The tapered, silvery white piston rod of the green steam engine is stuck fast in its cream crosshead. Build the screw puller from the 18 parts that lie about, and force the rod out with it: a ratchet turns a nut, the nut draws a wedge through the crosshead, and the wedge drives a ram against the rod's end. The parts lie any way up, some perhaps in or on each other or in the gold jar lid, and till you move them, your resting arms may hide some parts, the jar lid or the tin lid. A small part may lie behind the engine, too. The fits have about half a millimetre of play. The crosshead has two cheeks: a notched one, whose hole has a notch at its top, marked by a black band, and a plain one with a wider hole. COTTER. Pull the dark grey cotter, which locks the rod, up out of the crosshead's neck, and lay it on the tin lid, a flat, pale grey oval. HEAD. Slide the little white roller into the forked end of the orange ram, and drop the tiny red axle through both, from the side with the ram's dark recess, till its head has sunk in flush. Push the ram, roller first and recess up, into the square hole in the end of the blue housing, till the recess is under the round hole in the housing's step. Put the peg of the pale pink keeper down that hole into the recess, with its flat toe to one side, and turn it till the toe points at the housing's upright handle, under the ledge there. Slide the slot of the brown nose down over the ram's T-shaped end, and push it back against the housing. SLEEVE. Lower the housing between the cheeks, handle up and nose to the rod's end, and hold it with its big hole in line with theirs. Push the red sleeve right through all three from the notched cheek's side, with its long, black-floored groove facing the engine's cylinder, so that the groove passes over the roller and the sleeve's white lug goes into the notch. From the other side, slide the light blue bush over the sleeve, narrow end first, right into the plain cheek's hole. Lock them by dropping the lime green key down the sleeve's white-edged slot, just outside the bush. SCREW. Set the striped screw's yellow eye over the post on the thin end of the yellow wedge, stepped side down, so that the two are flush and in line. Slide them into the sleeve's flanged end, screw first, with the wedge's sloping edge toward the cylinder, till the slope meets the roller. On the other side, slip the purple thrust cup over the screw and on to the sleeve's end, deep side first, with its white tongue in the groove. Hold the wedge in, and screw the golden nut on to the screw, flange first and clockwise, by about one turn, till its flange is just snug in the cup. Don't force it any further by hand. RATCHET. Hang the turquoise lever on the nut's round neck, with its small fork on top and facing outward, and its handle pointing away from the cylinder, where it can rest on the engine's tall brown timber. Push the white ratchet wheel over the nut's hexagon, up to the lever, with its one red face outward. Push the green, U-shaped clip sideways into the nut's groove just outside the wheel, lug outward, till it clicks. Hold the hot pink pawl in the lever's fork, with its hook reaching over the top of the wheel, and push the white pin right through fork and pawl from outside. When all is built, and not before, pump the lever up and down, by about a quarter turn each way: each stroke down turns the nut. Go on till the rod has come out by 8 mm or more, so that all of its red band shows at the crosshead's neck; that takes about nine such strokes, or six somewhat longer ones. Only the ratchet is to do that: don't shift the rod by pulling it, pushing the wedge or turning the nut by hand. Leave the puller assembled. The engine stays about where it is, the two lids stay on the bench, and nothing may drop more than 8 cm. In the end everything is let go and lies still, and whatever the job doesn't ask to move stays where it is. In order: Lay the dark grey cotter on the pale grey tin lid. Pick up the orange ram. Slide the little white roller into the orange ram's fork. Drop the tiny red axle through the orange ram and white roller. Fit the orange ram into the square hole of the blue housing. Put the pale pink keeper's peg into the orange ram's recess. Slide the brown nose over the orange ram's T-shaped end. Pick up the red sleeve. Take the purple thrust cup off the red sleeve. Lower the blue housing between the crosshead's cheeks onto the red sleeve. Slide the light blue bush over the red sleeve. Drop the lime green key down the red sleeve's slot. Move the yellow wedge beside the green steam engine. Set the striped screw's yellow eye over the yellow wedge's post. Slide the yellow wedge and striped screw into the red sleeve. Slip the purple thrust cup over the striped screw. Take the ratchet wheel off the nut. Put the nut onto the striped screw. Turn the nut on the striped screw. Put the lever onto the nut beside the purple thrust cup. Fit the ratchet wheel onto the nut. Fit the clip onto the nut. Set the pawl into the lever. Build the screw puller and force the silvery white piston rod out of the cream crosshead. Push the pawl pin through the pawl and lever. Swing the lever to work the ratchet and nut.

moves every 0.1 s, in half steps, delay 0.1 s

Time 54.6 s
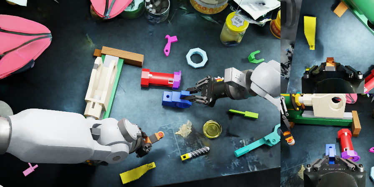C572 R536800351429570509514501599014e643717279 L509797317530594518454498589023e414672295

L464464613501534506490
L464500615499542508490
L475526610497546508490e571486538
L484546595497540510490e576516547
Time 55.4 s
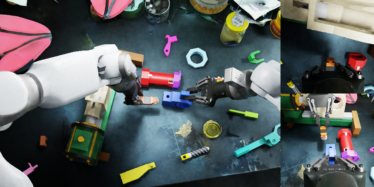C572 R536800351429570509514501599014e643717279 L506804349528596498506501600023e434669304

L505544541500514504490e521568512
L506524525500506502490
L505504514
L500498506
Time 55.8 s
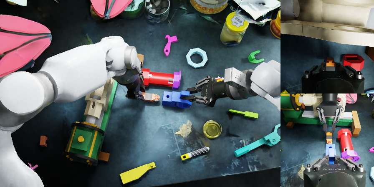C572 R536800351429570509514501599014e643717279 L506810353526597496513501599023e438677306

L500498504
L500498504
L500498504
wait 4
L508502501
L514502499
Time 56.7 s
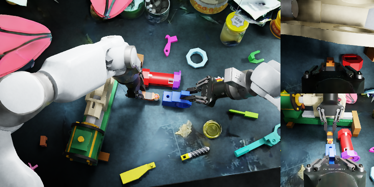C572 R536800351429570509514501599014e643717279 L506810354526597496512501599023e438677306

L518502496
L519502494e492528497
L518504496e486532497
L521504494
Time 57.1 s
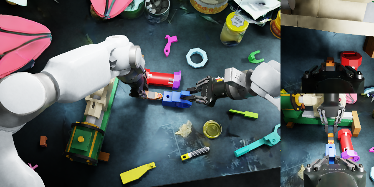C572 R536800351429570509514501599014e643717279 L509810354526597496513500599023e438679307

L518502496
L519502494
L519502494e496524498
L518502496e492528497
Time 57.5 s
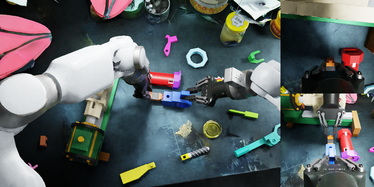C572 R536800351429570509514501599014e643717279 L512810354525597496513500599023e438682307

L523502494
L523500494
L523500494
L527502492e502524498
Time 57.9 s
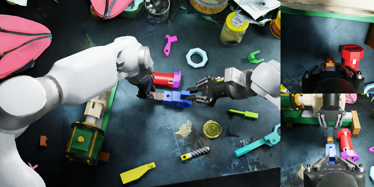C572 R536800352429570509514501599014e643717279 L514810354525597496512501599023e438685306

L529502492e500530498
R496500496 L533500489
L525500492
L518500496
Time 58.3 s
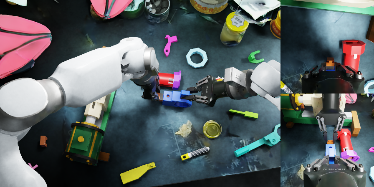C572 R536800351429570509514501599014e643717279 L518810353525597496512501599023e438688306

L514500495
L508500497e498514498
L506500499e496514498
L504500498
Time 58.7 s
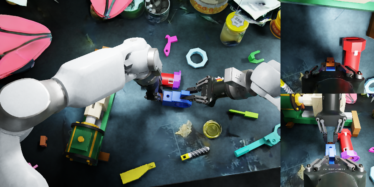C572 R536800351429570509514501599014e643717279 L520810352525597496513501599023e439689306

hold
hold
L502500498498500500514
L502500498498500500509
L502500500500500500508
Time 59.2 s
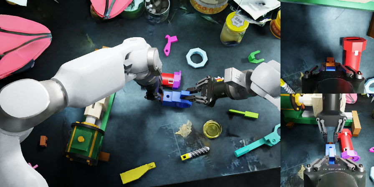C572 R536800351429570509514501599014e643717279 L521810353526597496512501599030e439690306

hold
L498502498
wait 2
L494484500
L490464501
L484440505
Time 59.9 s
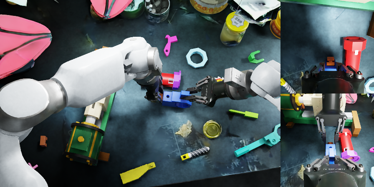C572 R536800351429570509514501599014e643717279 L519807352525597495512501599031e437688306

L484428505
L490454503
L500482500e490498497
L500500496e494508498
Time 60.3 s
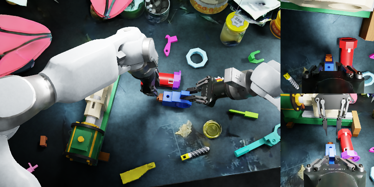C572 R536800351429570509514501599014e643717279 L517798353525597496512501599031e434682305

hold
hold
Le487528493
Le477556486
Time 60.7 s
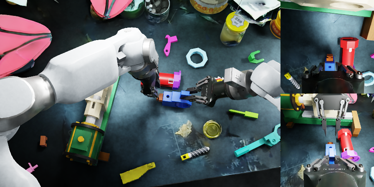C572 R536800351429570509514501599014e643717279 L517798353525597496513501599031e433685305

L504500498e475568482
L504498500e482572480
Le482580476
Le484586473
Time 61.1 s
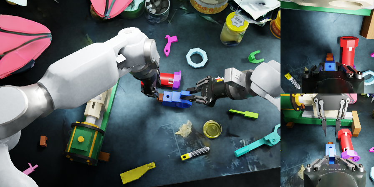C572 R536800351429570509514501599014e643717279 L518798353525597496514501599031e430695302

L496500502e488574475
L492500503
L490500505
L492500505
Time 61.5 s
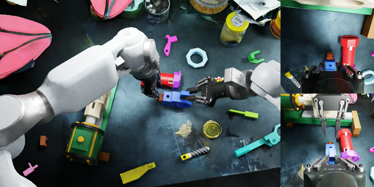C572 R536800351429570509514501599014e643717279 L518798353526596495513501599031e429703300

L496500502
L494502501
L496502502
hold
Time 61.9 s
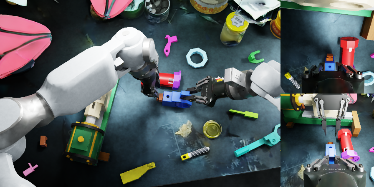C572 R536800351429570509514501599014e643717279 L517798353526597496512501599031e429705299

hold
hold
L487468513494486481500
L474438526487472463500
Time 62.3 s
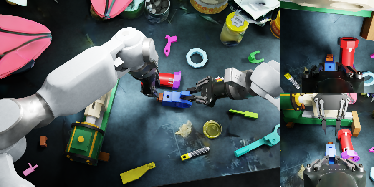C572 R536800351429570509514501599014e643717279 L518797353528596495511502599031e427706298

L453430536485464459500
L460438525485464459500e426496454
L463448515485462461500e428498448
L451456516487462465500
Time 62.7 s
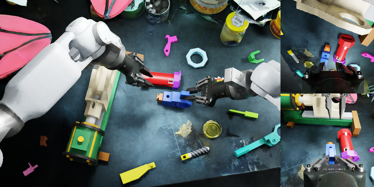C572 R536800351429570509514501599014e643717279 L509782359559580497485515598031e412709287

L457460504485460465500
L458464502483458466500
L456466496483458468500
L456470494482458470500e450516424
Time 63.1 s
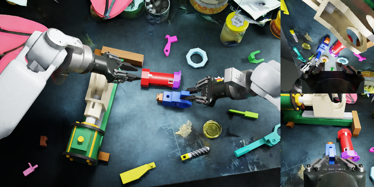C572 R536800351429570509514501599014e643717279 L501775360575566507465531589031e401713274

L455474490480458474500e452506422
L455478488478458476500
L457480484478456476500
L455484482478456478500
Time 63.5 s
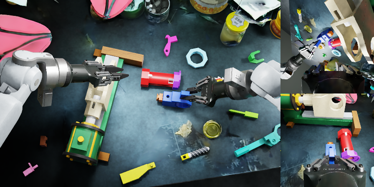C572 R536800351429570509514501599014e643717279 L492769359582552524447552567031e392716258

L456484478476458480500e462478425
L456486478474458480500e461464433
L452492476473458484500
L456494472471458484500
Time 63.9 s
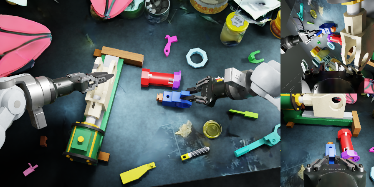C572 R536800351429570509514501599014e643717279 L481766356579546542439571536031e385713242

L456492472471458484500
L454494472469460483500
L454498470467460483500
L452498472467460483500
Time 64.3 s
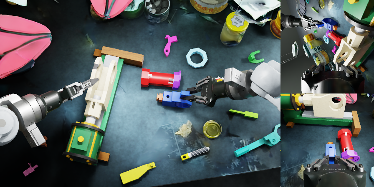C572 R536800351429570509514501599014e643717279 L470766351569547555444583499031e380707229

L453502466465462483500e485450459
L451504466465464485500e487448463
L447508463465464485500
L447508463463464483500
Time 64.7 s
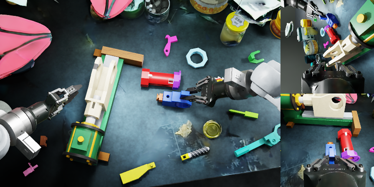C572 R536800351429570509514501599014e643717279 L459766345559554560460584463031e378698220

L445514459461466483500
L445514461463466481500
L441518457462466479500
L438522453462468479500
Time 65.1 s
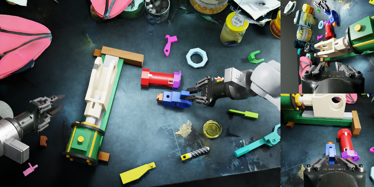C572 R536800351429570509514501599014e643717279 L448769337553562558486573434031e377690213

L432526452462468477500
L428532450462468475500
L424542444464470473500
L423546437464470471500
